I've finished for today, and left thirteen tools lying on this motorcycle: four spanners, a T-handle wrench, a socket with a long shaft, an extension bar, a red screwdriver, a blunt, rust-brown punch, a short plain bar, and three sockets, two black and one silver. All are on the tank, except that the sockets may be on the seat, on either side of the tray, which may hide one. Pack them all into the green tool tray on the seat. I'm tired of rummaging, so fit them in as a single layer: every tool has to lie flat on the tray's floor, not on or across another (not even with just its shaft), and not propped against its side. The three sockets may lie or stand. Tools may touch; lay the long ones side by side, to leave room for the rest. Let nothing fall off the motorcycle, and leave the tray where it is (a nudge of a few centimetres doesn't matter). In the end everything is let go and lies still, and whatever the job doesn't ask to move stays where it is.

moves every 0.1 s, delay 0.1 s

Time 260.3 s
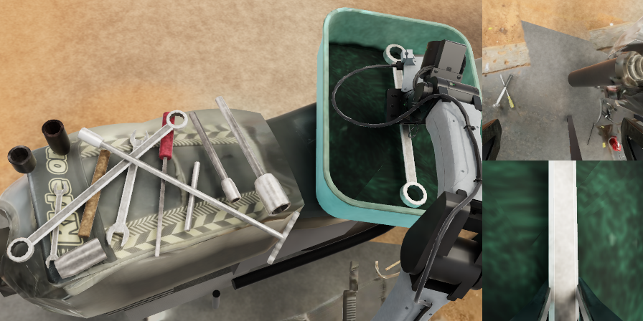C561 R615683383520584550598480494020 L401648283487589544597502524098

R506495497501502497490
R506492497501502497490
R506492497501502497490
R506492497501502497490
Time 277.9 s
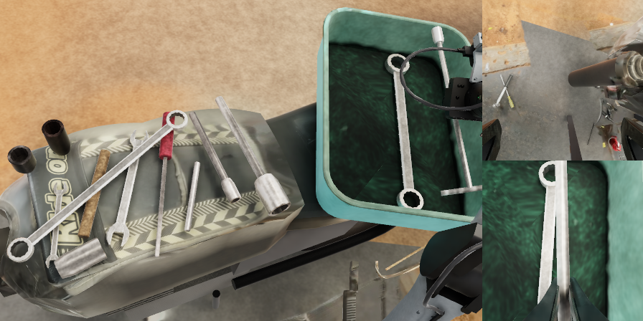C561 R623660370502584554600501496009 L401648283487589544597502524098

R499523490501506498492
R498518490502504498492
R497520491501503498492
R497519492501503498492
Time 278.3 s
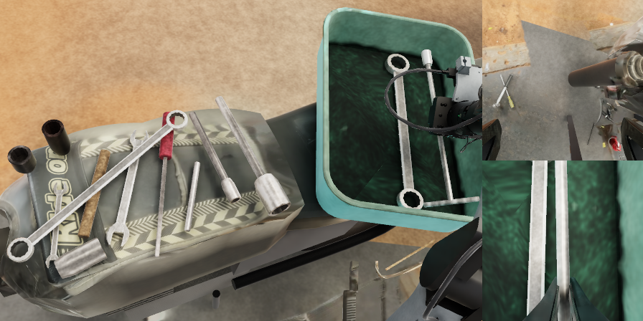C561 R624672369503585552600501492009 L401648283487589544597502524098

R498516492501503499492
R498509492501503499492
R498501493502503498492
R498498494502503498492
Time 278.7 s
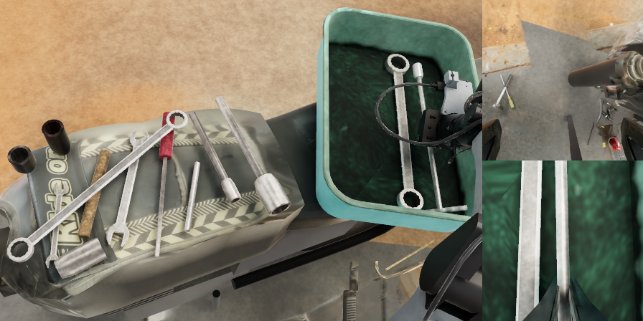C561 R623681369503586551600501492009 L401648283487589544597502524098

R498497494502503498492
R499498494502503498492
R499499494502503498492
R498502494501502498492
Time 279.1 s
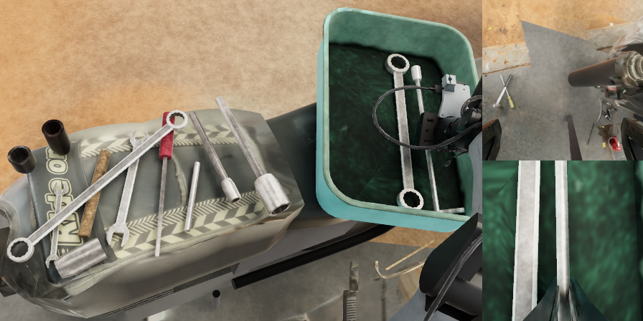C561 R623682368504585553600501492009 L401648283487589544597502524098

R498506495
R498507494
R498505494
R498504494
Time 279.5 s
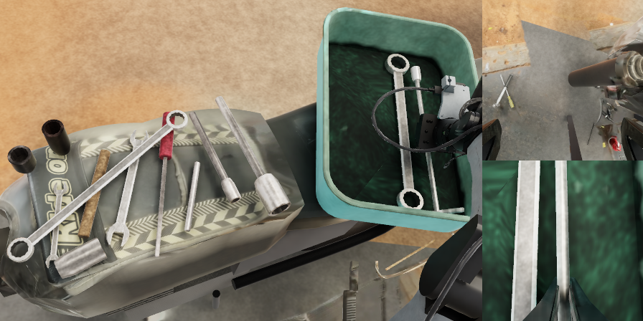C561 R623683368504584554600500492009 L401648283487589544597502524098

R498502494
R498502494
R498502494
R499501496
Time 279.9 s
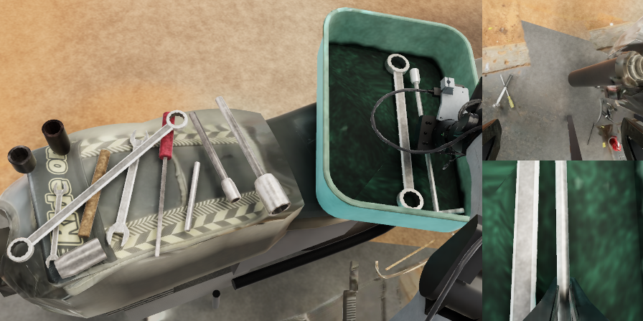C561 R623684368504585553600500491009 L401648283487589544597502524098

R500498498
R500497499
R500497500
R500497500
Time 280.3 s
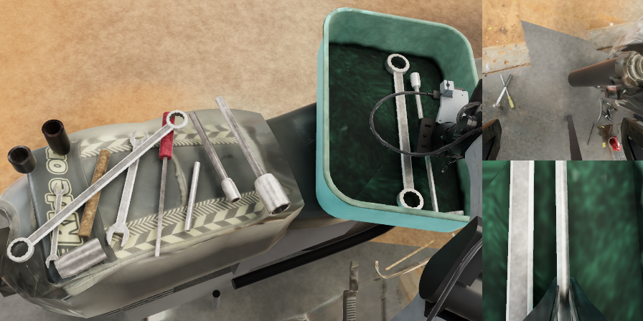C561 R624684367506585552599499490009 L401648283487589544597502524098

R500497500
R500497501
R500497501
R500497501
R500497501
R500497501
R500497501
R500498501
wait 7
R500501501
R500504501
R500507500
R499511498
R498515497
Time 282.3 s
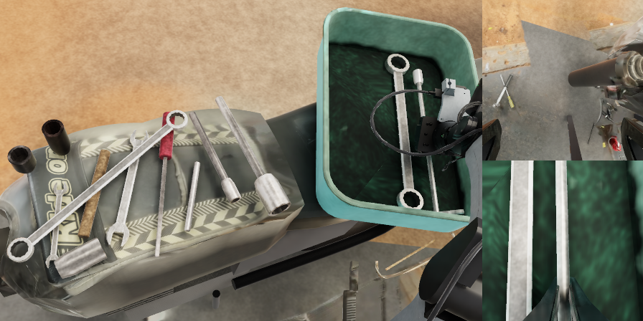C561 R624683368507584554599499489009 L401648283487589544597502524098

R498519496497500502492
R498520496497500502492
R500500500500500500492
R500500500
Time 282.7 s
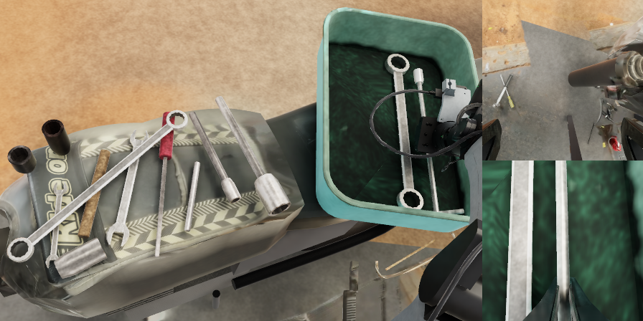C561 R624683368508583556599498489009 L401648283487589544597502524098

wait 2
R500501500
R500502500
R500503500500500500514
R500502500500500500512
R500503500500500500509
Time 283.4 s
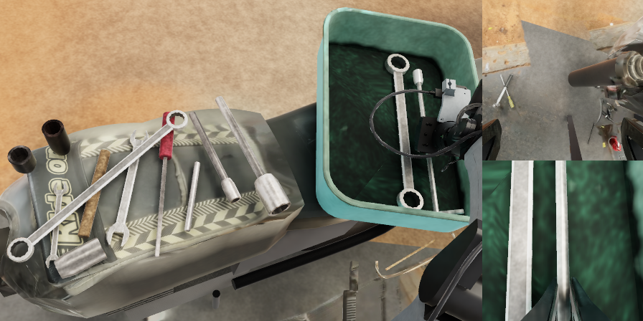C561 R624683368508582556599498489016 L401648283487589544597502524098

R499506499
R499509499
R499510498
R499497497
R499485495
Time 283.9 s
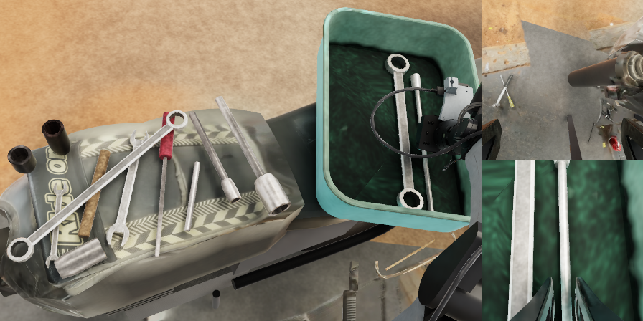C561 R624681368508582557599497489021 L401648283487589544597502524098

R499463495
R500443498501498499500
R500433499502492497500
R498434498502486496500
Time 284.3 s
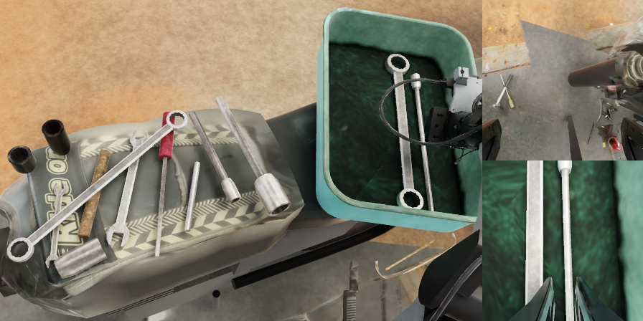C561 R623669365507584554599499490021 L401648283487589544597502524098

R490443497501480495505
R483456496499477494505
R474473496499476494506
R469482497500476494500
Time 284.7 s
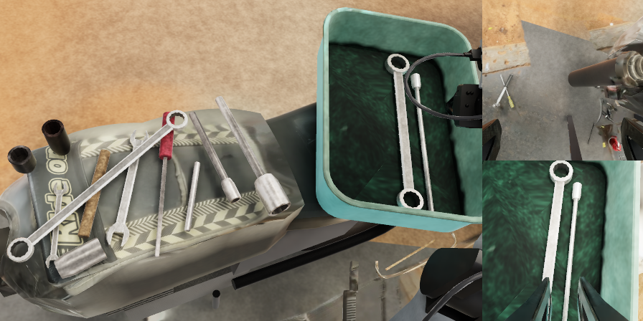C561 R619646361502582557600494505026 L401648283487589544597502524098

R467491496499478495500
R461491495500477495500
R457490492501476494500
R461489490502479495500
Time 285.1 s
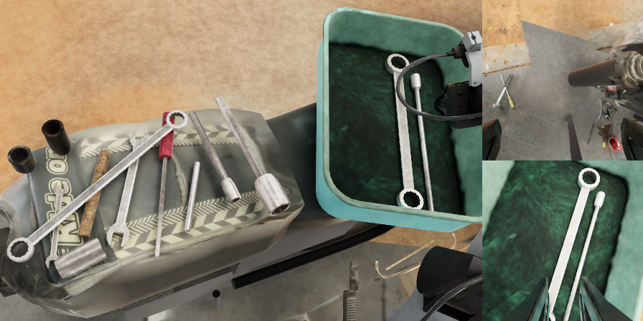C561 R610643359494583556596490524028 L401648283487589544597502524098

R459493487501478495500
R457501486499477495500
R463506489498480496500
R462507489498479496500
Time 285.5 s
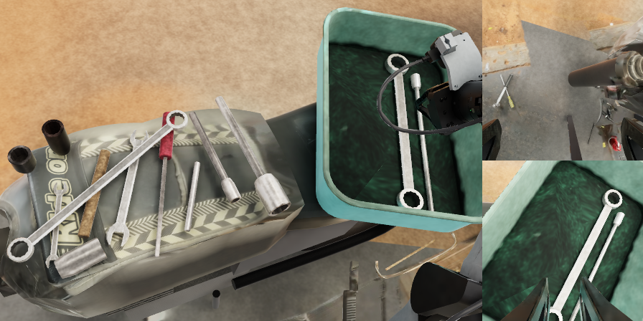C561 R598638355487581557589484543028 L401648283487589544597502524098

R460506487499477496500
R466506489499480497500
R464505488500479496500
R461505487500477496500
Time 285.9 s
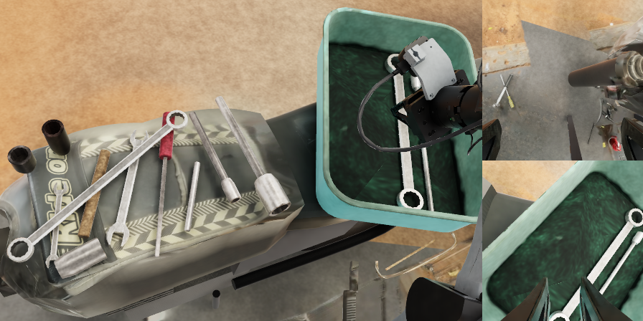C561 R587638352480581555579480558028 L401648283487589544597502524098

R467506490499481496500
R465505490500479496500
R462507487500477496500
R468507489499481497500
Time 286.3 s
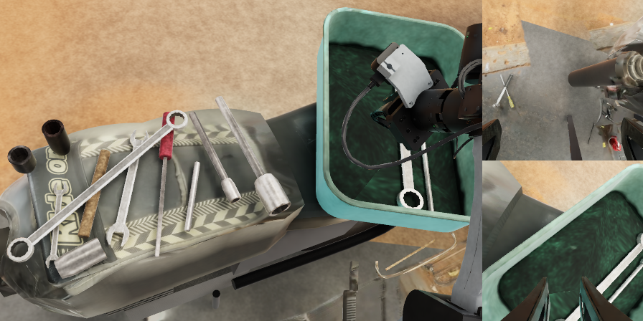C561 R577638349473581552566475571028 L401648283487589544597502524098

R467506488500480497500
R463506486500477496500
R469507488500481497500
R467506487501480497500
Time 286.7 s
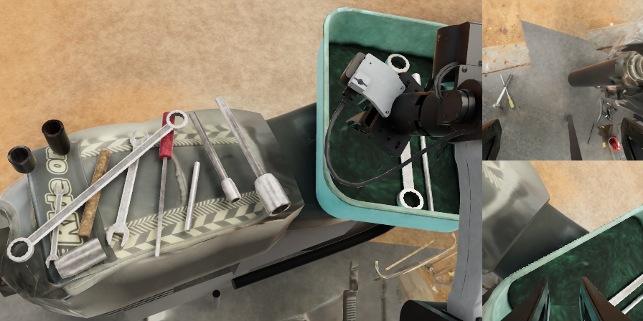C561 R567638346466581548550472582028 L401648283487589544597502524098

R463506486501478497500
R469505490501481498500
R467505489502480498500
R464506488502478497500
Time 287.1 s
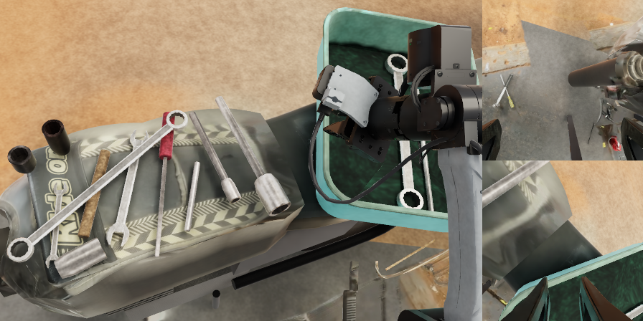C561 R557638342460580544534468589028 L401648283487589544597502524098

R469506489502481498500
R468505489502480498500
R464505488503478498500
R468505490502481498500
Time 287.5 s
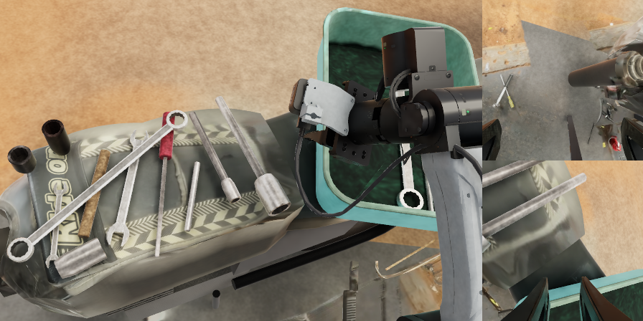C561 R547638339454580539516465592028 L401648283487589544597502524098

R467505490503480499500
R463505490503479498500
R468506491502481499500
R465507491502480499500
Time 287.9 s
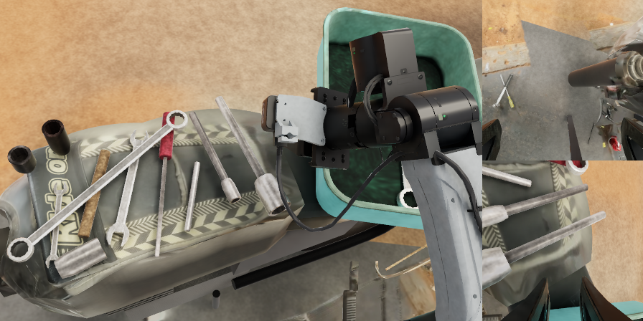C561 R537638335448579533498460592028 L401648283487589544597502524098

R462507492503479499500
R464507494502481499500
R463507494502481499500
R459506494503480500500
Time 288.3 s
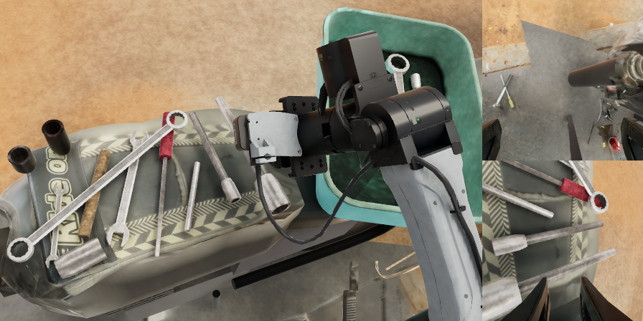C561 R527638331443578526482457588028 L401648283487589544597502524098

R462505494503481500500
R460506493503481500500
R458506492503480500500
R458506491503481500500
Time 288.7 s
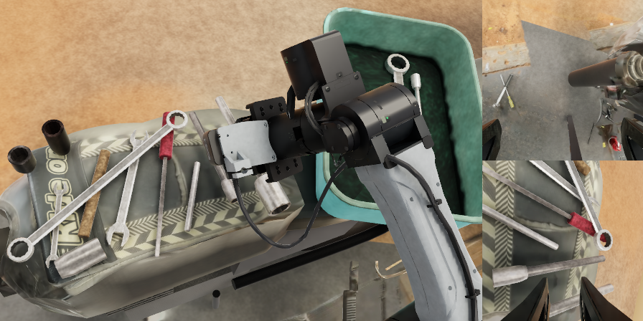C561 R516638327439577519467453582028 L401648283487589544597502524098

R457507491502481501500
R455507491503481501500
R453507490503481501500
R452509489502482501500
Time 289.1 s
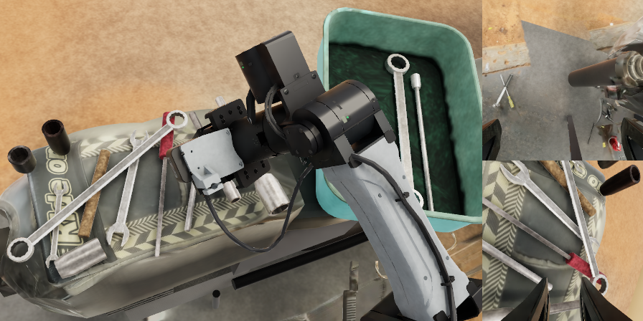C561 R504638323435575511453450573028 L401648283487589544597502524098

R455510490502484501500
R460510491501486500500
R467510493501488500500
R473511493500491499500
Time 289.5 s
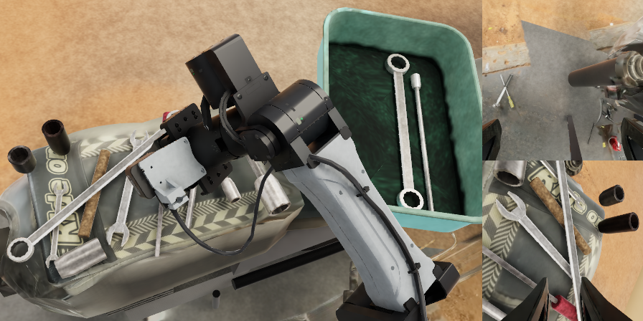C561 R491638319433574504445446563028 L401648283487589544597502524098

R477512493499493499500
R479511495499494499500
R481511497499495499500
R483512498499496499500
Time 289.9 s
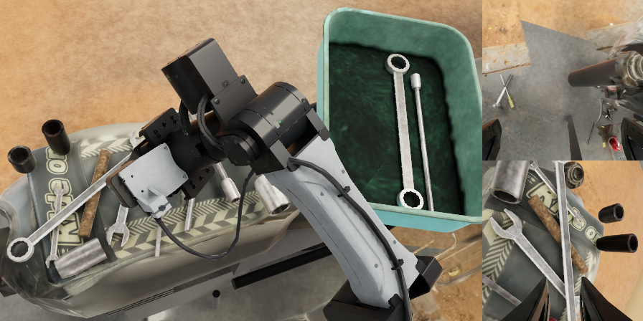C561 R486639317432573501441445560028 L401648283487589544597502524098

R484512498499496499500
R484512497499496498500
R484513498498496498500
R486514499498497498500
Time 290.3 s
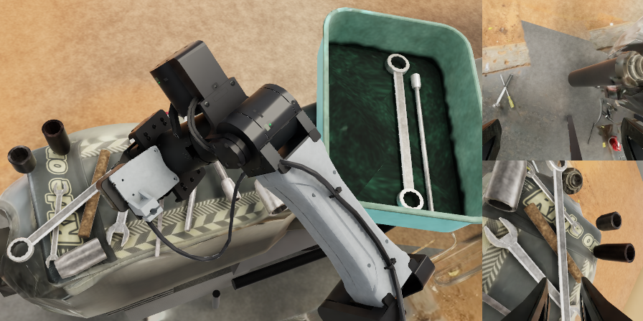C561 R482639316431573500441444558028 L401648283487589544597502524098

R490514499498498497500
R492512499498498498500
R492512500498498498500
R493512500498498497500
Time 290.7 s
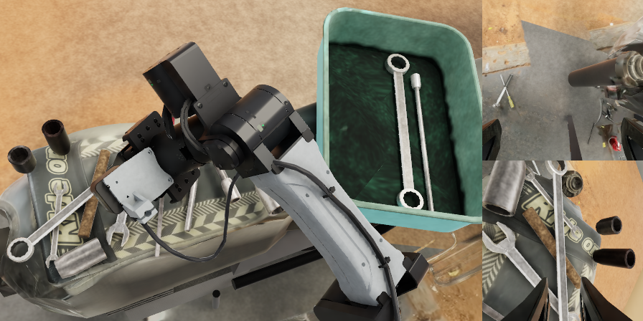C561 R481639316431573499440444557028 L401648283487589544597502524098

R493512500498498497500
R494511500498499498500
R497507499
R500503499
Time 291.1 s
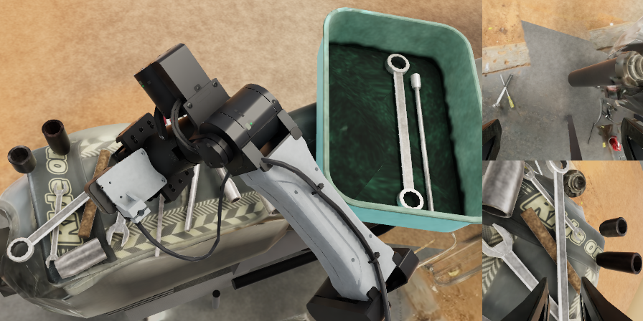C561 R479641316432574497439446557028 L401648283487589544597502524098

R500503499
R500503500
hold
hold
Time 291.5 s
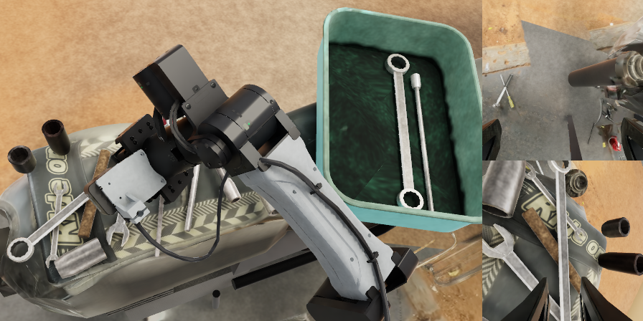C561 R479642316433574497438446557028 L401648283487589544597502524098

hold
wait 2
R501498499
R499506503
R497513507
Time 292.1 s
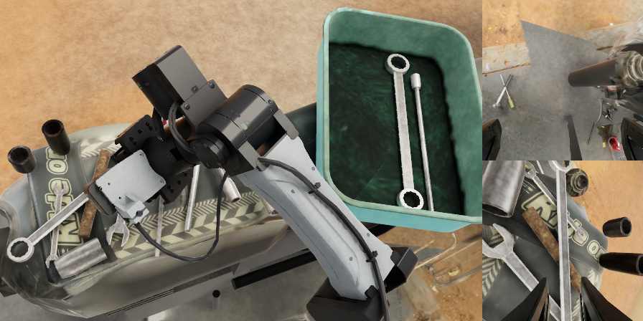C561 R479643316433574497438446558028 L401648283487589544597502524098

R497517508
R498513507
R499509506
R500505506
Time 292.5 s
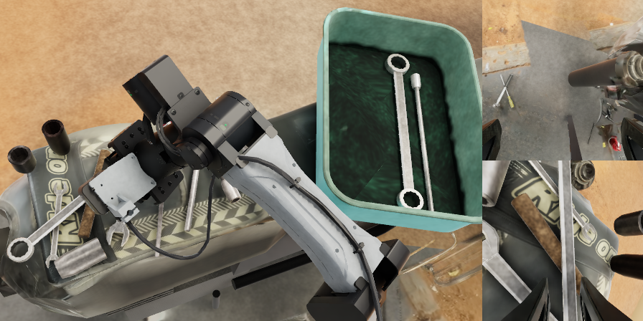C561 R476651319434575496438448558028 L401648283487589544597502524098

R501501505
R502498504
R503497503
R504496502
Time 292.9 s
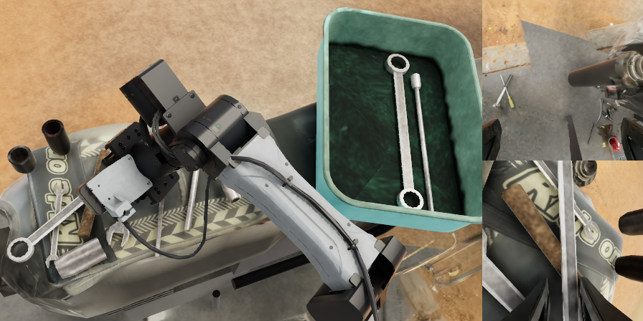C561 R475654320433574496438447558028 L401648283487589544597502524098

R504496501
R504496501
R504496502501500500472
R505496502501500500472
